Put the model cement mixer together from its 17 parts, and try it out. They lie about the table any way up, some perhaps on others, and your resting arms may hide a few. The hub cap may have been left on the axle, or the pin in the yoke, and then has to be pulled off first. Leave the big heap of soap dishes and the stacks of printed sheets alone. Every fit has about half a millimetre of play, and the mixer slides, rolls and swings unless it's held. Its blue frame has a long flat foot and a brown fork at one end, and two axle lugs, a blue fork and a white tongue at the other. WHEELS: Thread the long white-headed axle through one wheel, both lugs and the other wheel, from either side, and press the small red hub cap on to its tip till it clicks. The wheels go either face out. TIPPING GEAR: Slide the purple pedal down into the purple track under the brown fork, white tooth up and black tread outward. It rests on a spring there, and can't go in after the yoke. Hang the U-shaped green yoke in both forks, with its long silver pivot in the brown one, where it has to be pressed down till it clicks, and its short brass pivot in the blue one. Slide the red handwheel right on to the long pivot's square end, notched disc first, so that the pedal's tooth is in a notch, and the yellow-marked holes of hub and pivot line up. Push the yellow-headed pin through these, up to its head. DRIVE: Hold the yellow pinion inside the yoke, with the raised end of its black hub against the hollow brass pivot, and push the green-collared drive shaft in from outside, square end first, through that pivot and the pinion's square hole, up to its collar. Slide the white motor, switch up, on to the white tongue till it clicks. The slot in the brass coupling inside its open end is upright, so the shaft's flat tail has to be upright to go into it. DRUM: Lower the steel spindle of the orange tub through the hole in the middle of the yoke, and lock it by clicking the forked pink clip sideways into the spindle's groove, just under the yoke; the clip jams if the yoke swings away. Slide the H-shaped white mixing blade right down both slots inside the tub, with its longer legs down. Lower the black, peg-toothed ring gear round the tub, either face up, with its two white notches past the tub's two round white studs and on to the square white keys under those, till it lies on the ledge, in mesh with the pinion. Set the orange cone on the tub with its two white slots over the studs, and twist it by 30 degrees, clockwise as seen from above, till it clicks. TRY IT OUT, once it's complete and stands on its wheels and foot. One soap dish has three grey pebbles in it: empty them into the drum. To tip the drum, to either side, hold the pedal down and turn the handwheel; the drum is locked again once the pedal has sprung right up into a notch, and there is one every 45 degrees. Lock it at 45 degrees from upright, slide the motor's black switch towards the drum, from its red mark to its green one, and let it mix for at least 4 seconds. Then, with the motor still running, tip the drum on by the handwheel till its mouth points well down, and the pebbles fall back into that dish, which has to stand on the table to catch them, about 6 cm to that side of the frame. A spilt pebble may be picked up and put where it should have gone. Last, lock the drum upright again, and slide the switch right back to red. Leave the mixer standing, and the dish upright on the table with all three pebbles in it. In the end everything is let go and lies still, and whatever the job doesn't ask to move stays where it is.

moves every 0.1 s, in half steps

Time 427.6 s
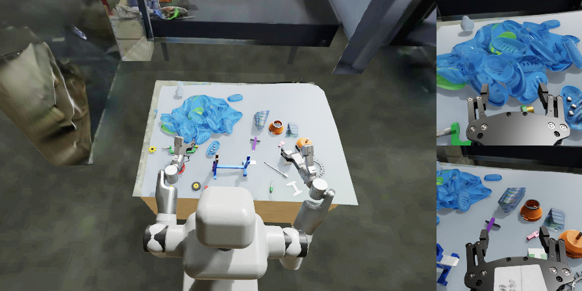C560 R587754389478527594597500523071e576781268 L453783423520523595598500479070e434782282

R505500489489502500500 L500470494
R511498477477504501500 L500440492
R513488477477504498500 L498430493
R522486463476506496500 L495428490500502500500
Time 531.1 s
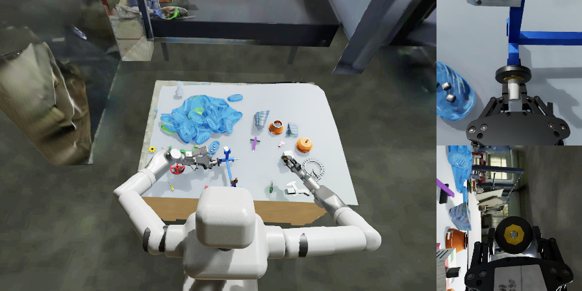C560 R588775385437486577499402481052e626726280 L492810398584552514517499401016e401741326

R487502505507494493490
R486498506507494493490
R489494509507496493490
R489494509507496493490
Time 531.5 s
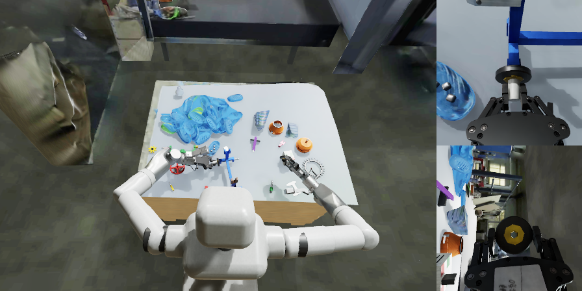C560 R586775385434486574495403477052e625728281 L492810398584552514517499401016e401741326

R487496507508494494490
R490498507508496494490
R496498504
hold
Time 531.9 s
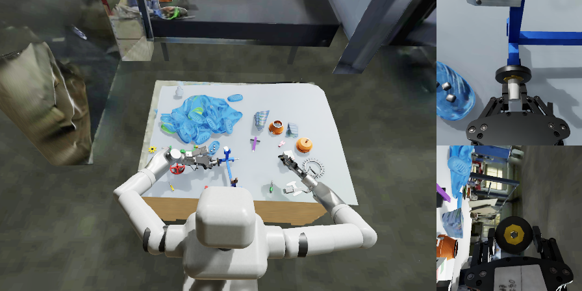C560 R584775386432485572493404473052e625729283 L492810398584552514517499401016e401741326

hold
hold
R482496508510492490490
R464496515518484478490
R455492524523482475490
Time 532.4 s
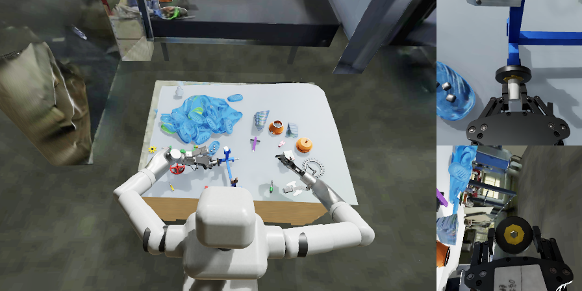C560 R579775388425487565485408465052e624731286 L492810398584552514517499401016e401741326

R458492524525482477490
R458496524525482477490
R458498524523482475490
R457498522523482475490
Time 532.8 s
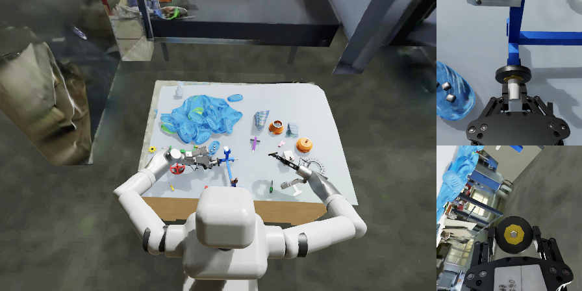C560 R571775391415492552475419447052e621734293 L492810398584552514517499401016e401741326

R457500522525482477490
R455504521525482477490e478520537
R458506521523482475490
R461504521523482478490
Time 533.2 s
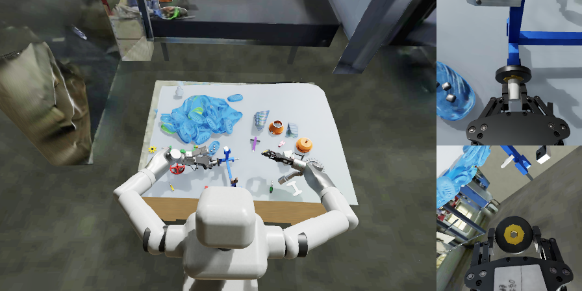C560 R562776395408500539470434431052e617737300 L492810398584552514517499401016e401741326

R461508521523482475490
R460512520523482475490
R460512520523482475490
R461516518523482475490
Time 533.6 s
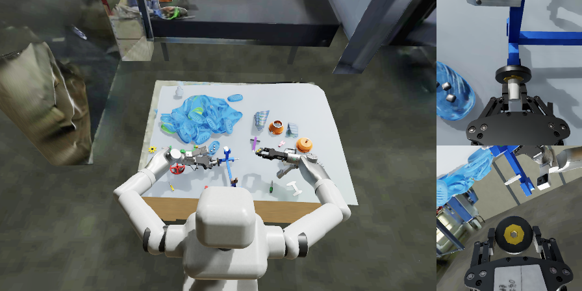C560 R554779398405512528470453417052e613737308 L492810398584552514517499401016e401741326

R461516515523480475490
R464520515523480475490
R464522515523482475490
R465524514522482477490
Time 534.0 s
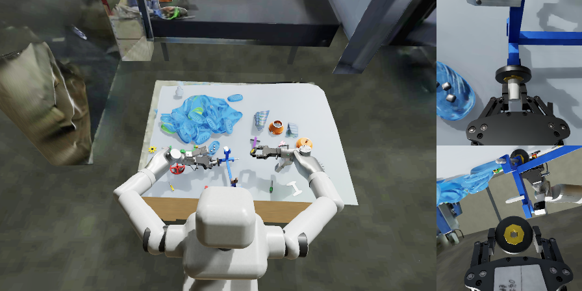C560 R547784401405526518475473407052e608736316 L492810398584552514517499401016e401741326

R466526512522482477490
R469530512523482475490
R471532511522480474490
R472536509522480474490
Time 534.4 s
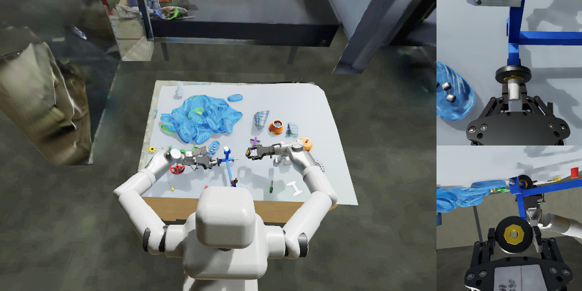C560 R541791402409541510486492401052e603735322 L492810398584552514517499401016e401741326

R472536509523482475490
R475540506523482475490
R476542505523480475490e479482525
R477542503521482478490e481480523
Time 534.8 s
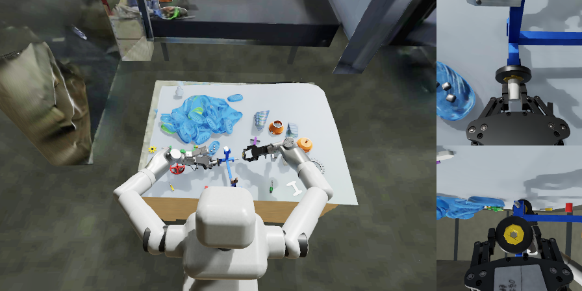C560 R537799404416554507499511401052e599733326 L492810398584552514517499401016e401741326

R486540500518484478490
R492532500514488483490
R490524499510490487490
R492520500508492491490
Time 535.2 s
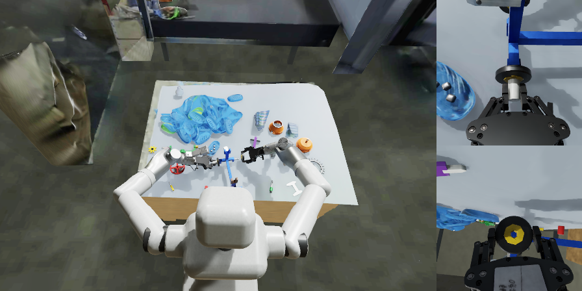C560 R535805404423563506509520402052e597731329 L492810398584552514517499401016e401741326

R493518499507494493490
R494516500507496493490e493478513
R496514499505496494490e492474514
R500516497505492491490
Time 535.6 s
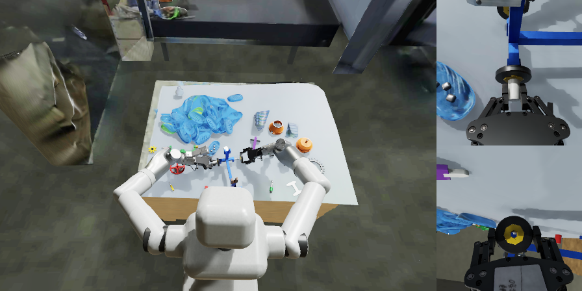C560 R534808404425566506513524404052e596728330 L492810398584552514517499401016e401741326

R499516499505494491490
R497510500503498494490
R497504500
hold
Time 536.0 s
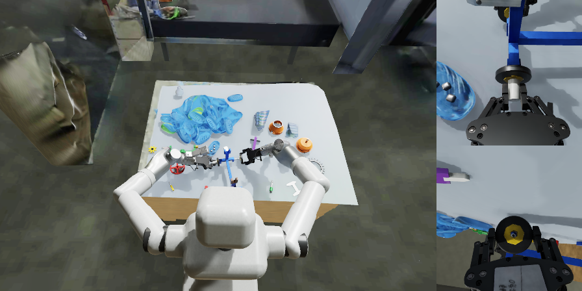C560 R534810404427568506515525404052e595728331 L492810398584552514517499401016e401741326

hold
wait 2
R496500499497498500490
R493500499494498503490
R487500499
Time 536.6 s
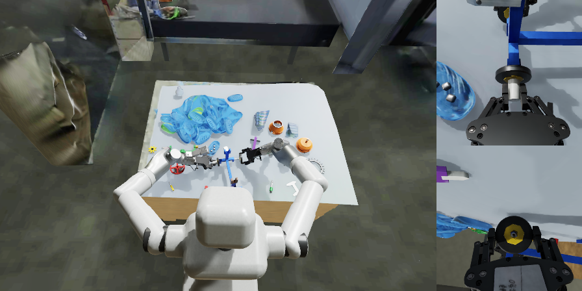C560 R533809404427568504516523404052e593728332 L492810398584552514517499401016e401741326

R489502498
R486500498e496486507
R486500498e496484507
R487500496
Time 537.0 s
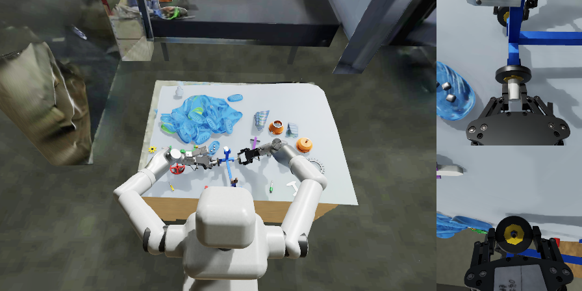C560 R531810404426568504515523404052e592727333 L492810398584552514517499401016e401741326

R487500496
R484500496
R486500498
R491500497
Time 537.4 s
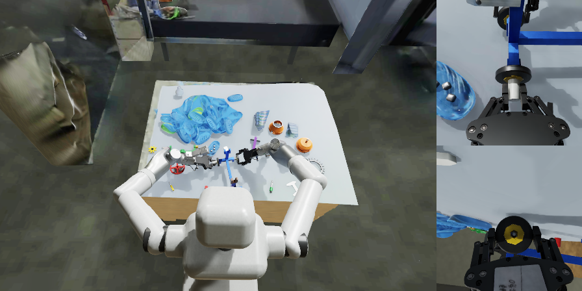C560 R528810403426567504516523404052e592726333 L492810398584552514517499401016e401741326

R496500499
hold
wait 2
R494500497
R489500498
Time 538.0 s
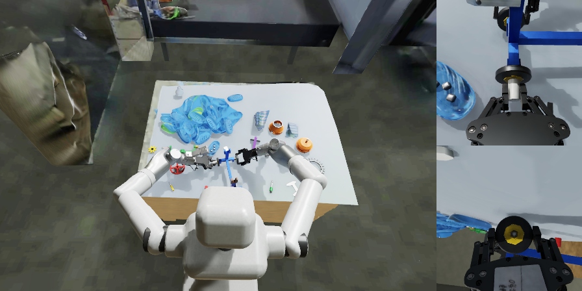C560 R527809403426567504516523404052e592726333 L492810398584552514517499401016e401741326

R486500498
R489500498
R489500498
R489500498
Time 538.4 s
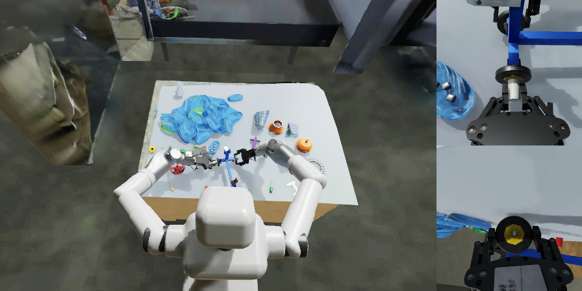C560 R525809403426567504516523404052e592726333 L492810398584552514517499401016e401741326

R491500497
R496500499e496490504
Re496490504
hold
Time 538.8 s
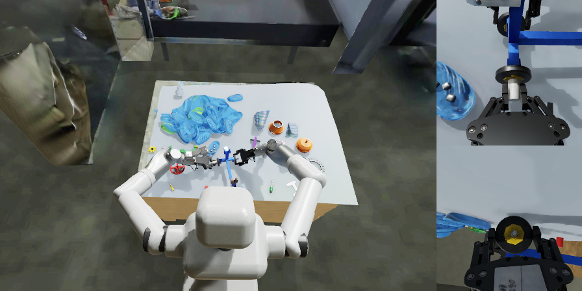C560 R524809402426567504516523404052e591725334 L492810398584552514517499401016e401741326

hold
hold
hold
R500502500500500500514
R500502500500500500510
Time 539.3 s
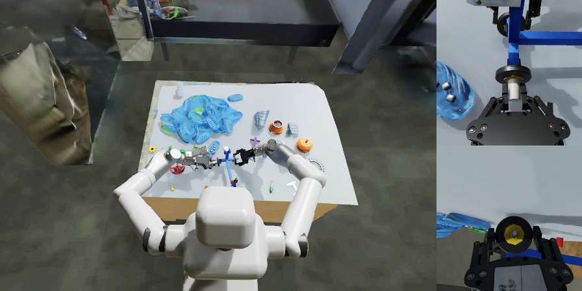C560 R524809403426568504516523404057e591724334 L492810398584552514517499401016e401741326

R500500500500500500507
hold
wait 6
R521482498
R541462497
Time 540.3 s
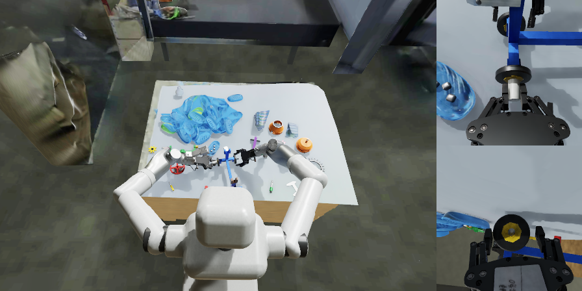C560 R527808402426568503516522404060e593723333 L492810398584552514517499401016e401741326

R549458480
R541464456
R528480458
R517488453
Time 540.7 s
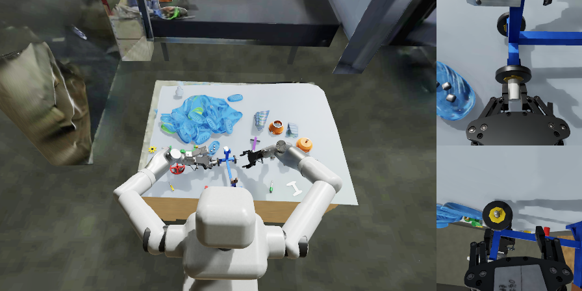C560 R533802395426567504516523404060e603717327 L492810398584552514517499401016e401741326

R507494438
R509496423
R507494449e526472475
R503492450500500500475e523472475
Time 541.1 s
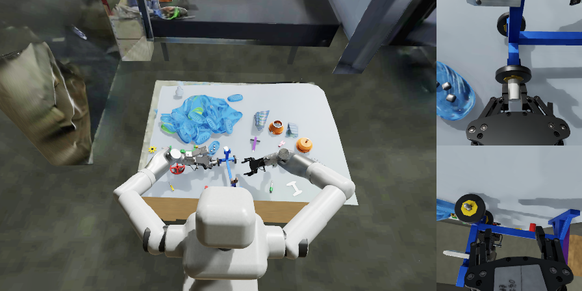C560 R535801383426567504516523404057e611713319 L492810398584552514517499401016e401741326

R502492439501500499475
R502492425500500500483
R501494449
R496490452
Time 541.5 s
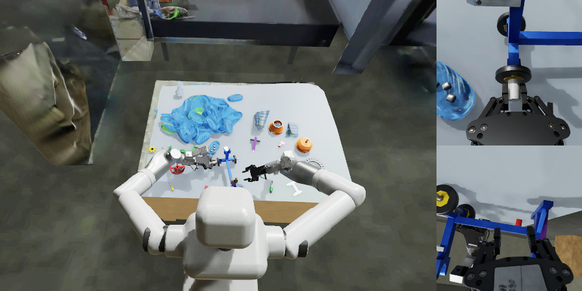C560 R535800371426568504516523404037e616710312 L492810398584552514517499401016e401741326

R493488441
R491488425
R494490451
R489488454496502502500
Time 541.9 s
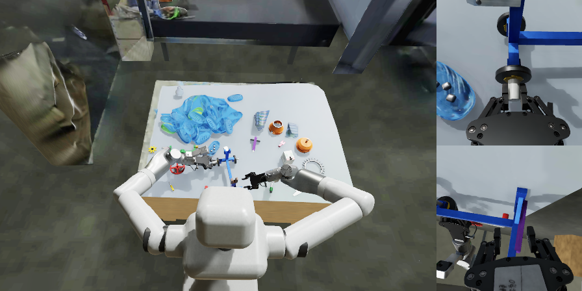C560 R533798360426568504516523404037e621709304 L492810398584552514517499401016e401741326

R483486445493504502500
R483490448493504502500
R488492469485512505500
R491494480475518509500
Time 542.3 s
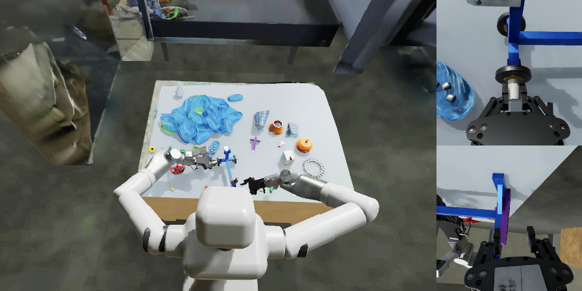C560 R530796351425566503509514401037e623709299 L492810398584552514517499401016e401741326

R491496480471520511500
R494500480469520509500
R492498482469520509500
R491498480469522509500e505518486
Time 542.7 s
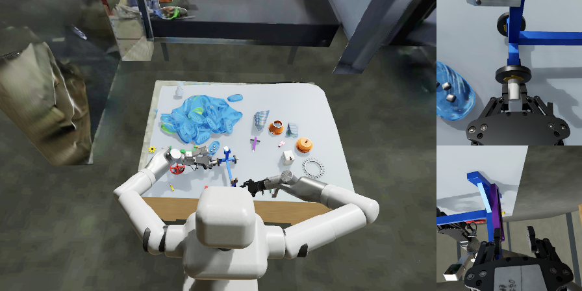C560 R528795348420560501493492401037e623710298 L492810398584552514517499401016e401741326

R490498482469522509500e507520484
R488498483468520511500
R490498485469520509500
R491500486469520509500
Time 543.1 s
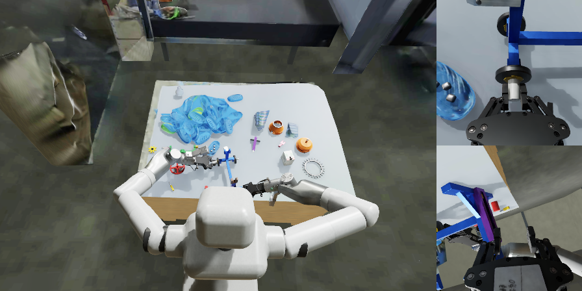C560 R525794345416554500480469407037e624713296 L492810398584552514517499401016e401741326

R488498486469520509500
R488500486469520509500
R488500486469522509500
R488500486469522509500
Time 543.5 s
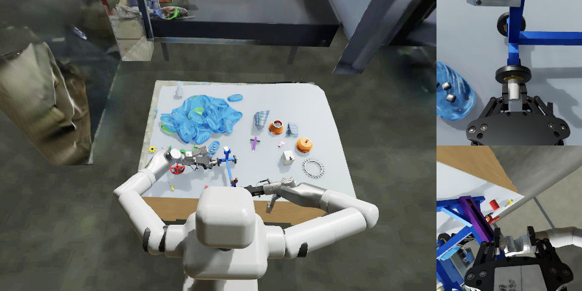C560 R523793343412548502470448420037e624714295 L492810398584552514517499401016e401741326

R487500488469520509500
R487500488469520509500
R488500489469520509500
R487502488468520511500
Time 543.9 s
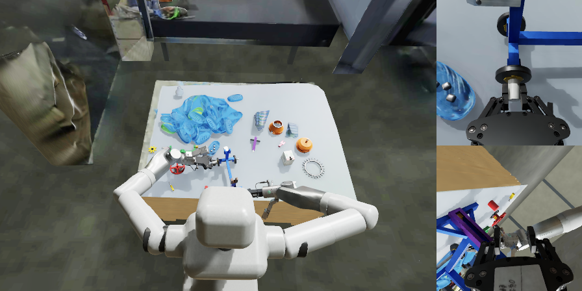C560 R520792341409542506464430439037e624715295 L492810398584552514517499401016e401741326

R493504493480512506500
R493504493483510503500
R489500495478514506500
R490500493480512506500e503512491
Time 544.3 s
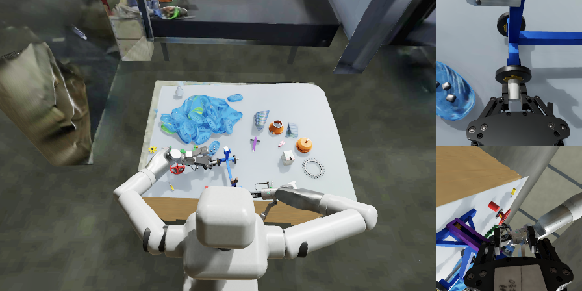C560 R518793340408539509462420453037e624716294 L492810398584552514517499401016e401741326

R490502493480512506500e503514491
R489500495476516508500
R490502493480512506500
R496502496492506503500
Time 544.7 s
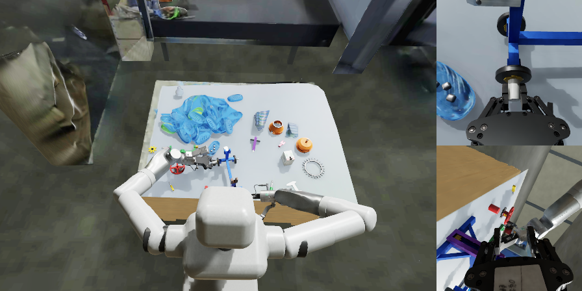C560 R516793340408536512462413467037e624718293 L492810398584552514517499401016e401741326

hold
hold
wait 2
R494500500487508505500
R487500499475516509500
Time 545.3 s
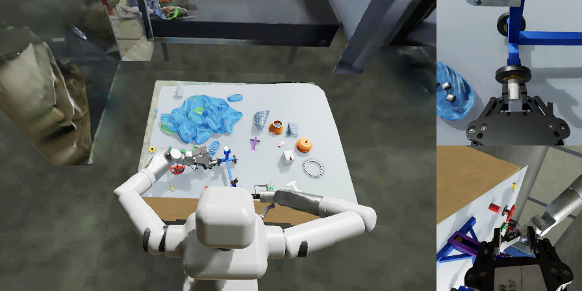C560 R515792340407535514463411475037e624719293 L492810398584552514517499401016e401741326

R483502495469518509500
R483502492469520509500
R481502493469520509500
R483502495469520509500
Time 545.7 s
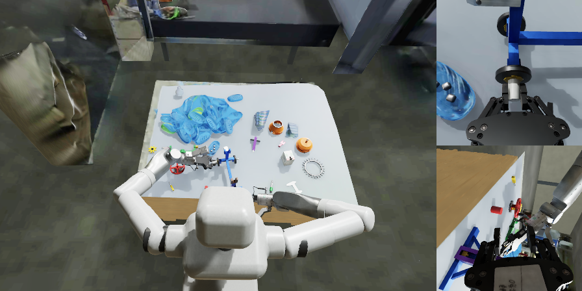C560 R512793340408532521467405501037e624720294 L492810398584552514517499401016e401741326

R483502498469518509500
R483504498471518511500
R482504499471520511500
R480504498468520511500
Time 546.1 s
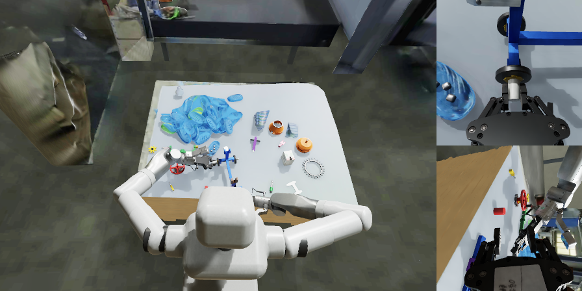C560 R509793341409531528477407527037e624722294 L492810398584552514517499401016e401741326

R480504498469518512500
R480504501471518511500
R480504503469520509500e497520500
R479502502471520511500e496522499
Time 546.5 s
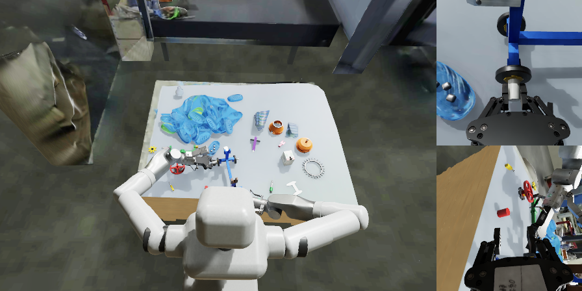C560 R506794342412531535489414550037e623725296 L492810398584552514517499401016e401741326

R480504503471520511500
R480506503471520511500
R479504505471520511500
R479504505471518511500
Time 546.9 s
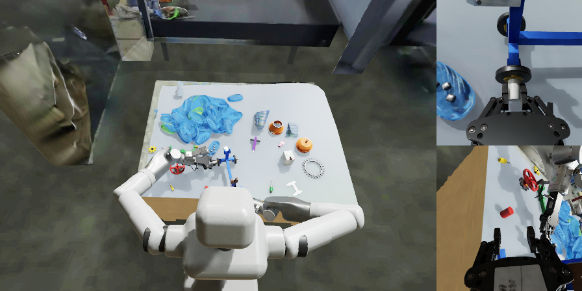C560 R503796343415533541504427568037e621729297 L492810398584552514517499401016e401741326

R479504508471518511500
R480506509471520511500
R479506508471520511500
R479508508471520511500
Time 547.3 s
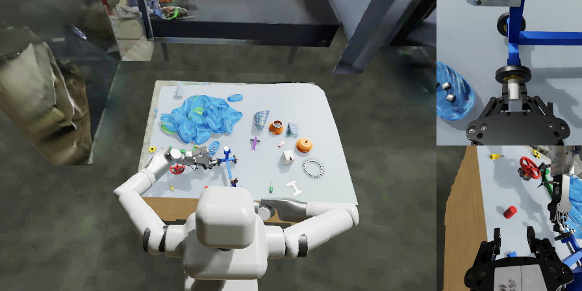C560 R500798345419537546521445581037e619732300 L492810398584552514517499401016e401741326

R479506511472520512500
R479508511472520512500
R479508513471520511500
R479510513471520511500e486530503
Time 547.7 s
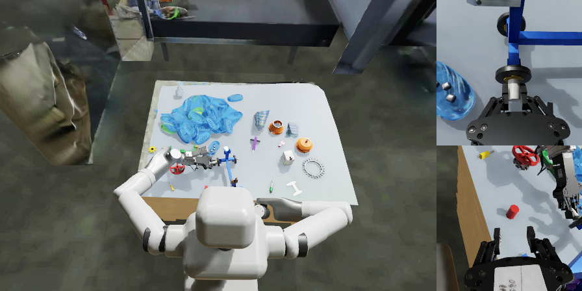C560 R497800347423541549535463586037e617736302 L492810398584552514517499401016e401741326

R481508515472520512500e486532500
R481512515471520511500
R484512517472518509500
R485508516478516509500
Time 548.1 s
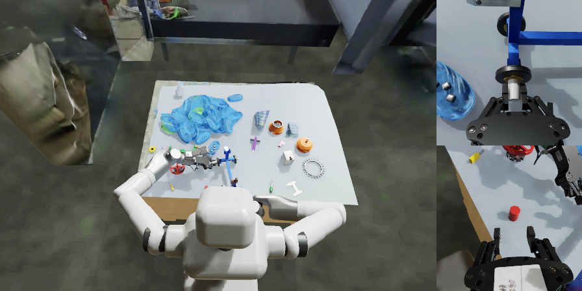C560 R493803350427547550551487585037e613742303 L492810398584552514517499401016e401741326

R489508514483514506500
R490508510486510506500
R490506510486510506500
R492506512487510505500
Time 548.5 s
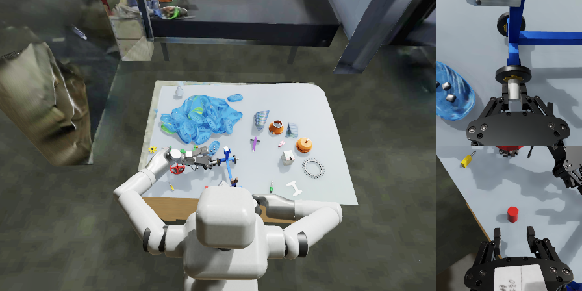C560 R491804352430550551558499582037e611744304 L492810398584552514517499401016e401741326

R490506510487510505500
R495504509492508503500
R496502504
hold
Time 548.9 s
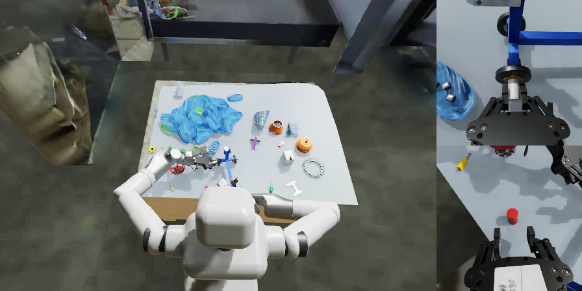C560 R490805353431551551561504579037e610746305 L492810398584552514517499401016e401741326

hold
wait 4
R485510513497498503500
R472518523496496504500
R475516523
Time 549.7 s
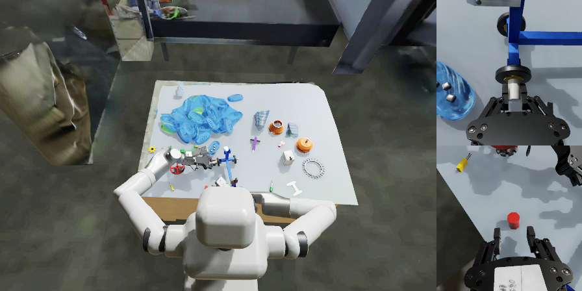C560 R487808356429551549560506580037e607748307 L492810398584552514517499401016e401741326

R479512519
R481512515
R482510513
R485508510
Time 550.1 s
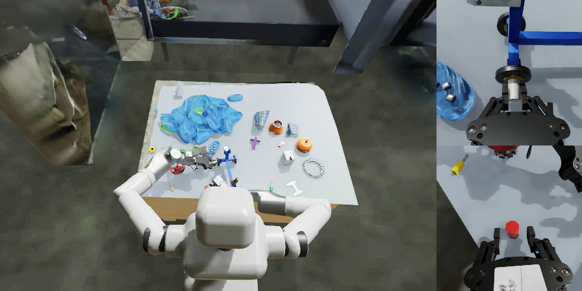C560 R484810359429551549560506580037e604750310 L492810398584552514517499401016e401741326

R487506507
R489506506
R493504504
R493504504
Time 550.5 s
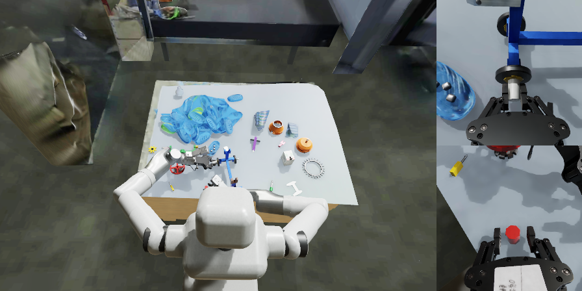C560 R482811360429551549560506580037e602751311 L492810398584552514517499401016e401741326

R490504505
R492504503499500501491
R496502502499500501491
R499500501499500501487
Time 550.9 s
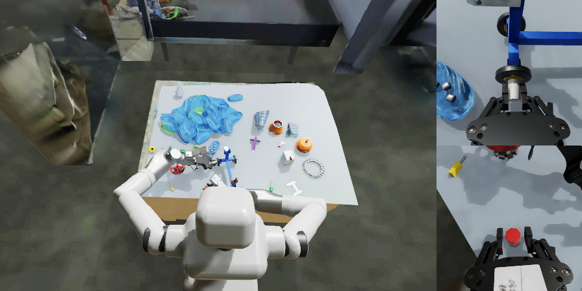C560 R481812360429551549560506580028e601752312 L492810398584552514517499401016e401741326

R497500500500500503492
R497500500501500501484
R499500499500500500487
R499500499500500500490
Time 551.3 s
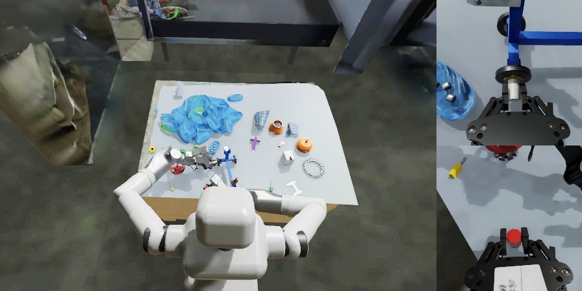C560 R481812361429550549560507580020e601752311 L492810398584552514517499401016e401741326

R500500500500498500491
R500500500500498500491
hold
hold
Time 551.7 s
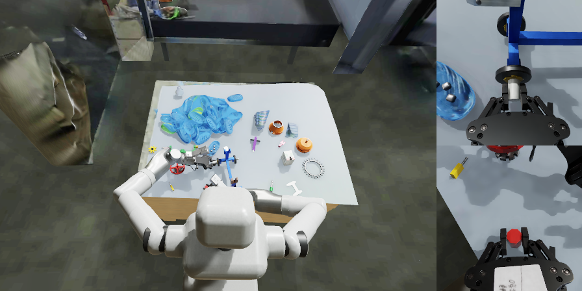C560 R480812361428550549559507580020e601752312 L492810398584552514517499401016e401741326

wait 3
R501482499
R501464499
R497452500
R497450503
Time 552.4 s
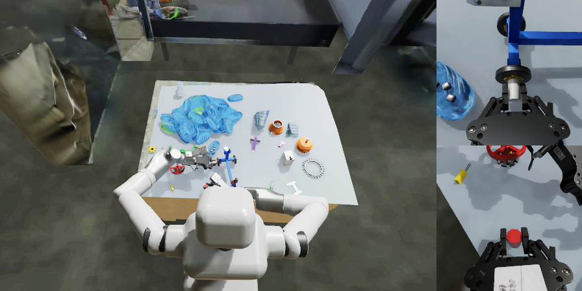C560 R481806360429551548559507580020e602750312 L492810398584552514517499401016e401741326

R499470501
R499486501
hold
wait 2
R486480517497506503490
